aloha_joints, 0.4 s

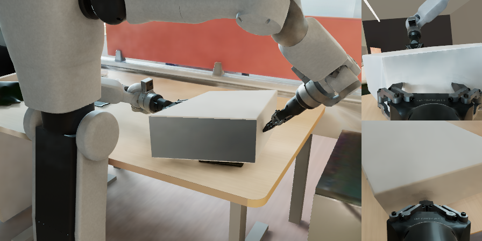R joints -58 0 -11 73 46 26 -69, 324 -489 123, 18 66 -73, 97 -25 1, 0. L joints 40 -74 28 -67 -27 -22 55, 338 -232 115, -21 -98 -2, -97 21 -13, 102. Camera -725 -808 594, 80 47 -38, 50 -86 -1
[0.699, -1.294, 0.491, -1.174, -0.470, -0.383, 0.960, 1.00, -1.015, -0.006, -0.196, 1.274, 0.808, 0.453, -1.208, 0.00]

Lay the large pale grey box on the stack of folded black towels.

[0.700, -1.281, 0.489, -1.186, -0.473, -0.386, 0.956, 1.00, -1.014, -0.007, -0.193, 1.262, 0.806, 0.458, -1.206, 0.00]
